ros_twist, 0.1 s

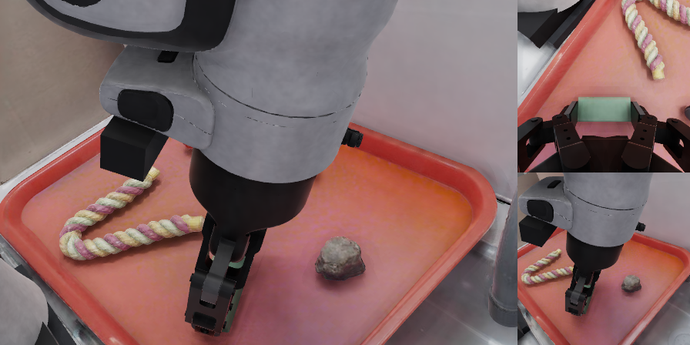R 178 -102 26, -24 33 -91, 81 59 0, 58. Camera 72 -393 362, 38 68 -62, 76 -61 -21

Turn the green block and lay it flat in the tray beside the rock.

twist: {linear: {x: 0.000, y: 0.000, z: 0.000}, angular: {x: 0.00, y: 0.00, z: 0.00}}
gripper: {position: 0.018}
